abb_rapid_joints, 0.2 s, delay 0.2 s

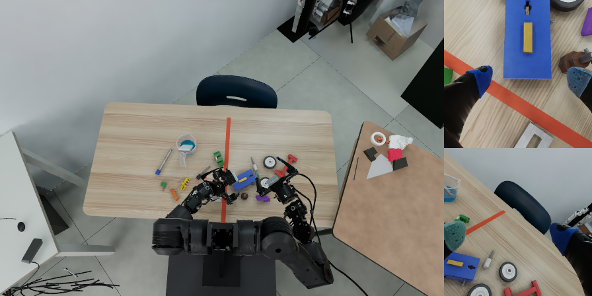R joints -41 42 14 120 12 14 10, 267 -169 285, 87 47 -15, 48 -77 41, 92. L joints -9 -13 43 73 -8 -22 24, 251 -44 54, 33 -62 -71, -88 -47 0, 83. Camera -41 -6 1324, 35 1 -94, 2 -100 -1
T_ROB_R: MoveAbsJ [-40.6,41.9,13.9,120.1,11.5,14.3,9.5], vmax, fine, tool0;
T_ROB_R: g_MoveTo 92.4;
T_ROB_L: MoveAbsJ [-9.1,-12.8,43.4,72.8,-7.6,-22.4,23.9], vmax, fine, tool0;
T_ROB_L: g_MoveTo 82.9;

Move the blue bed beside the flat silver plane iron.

T_ROB_L: MoveAbsJ [-11.1,-10.1,44.5,67.0,-5.9,-21.7,20.3], vmax, fine, tool0;
T_ROB_L: g_MoveTo 82.4;
